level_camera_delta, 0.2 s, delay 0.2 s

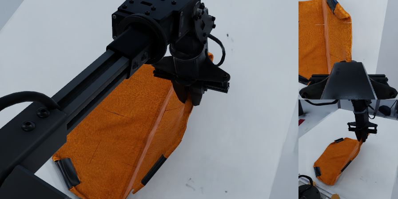R 57 470 264, 16 98 -7, 92 -17 -36, 9. Camera 622, 0 88 48, 100 0 0

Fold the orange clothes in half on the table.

R499498497499501500491
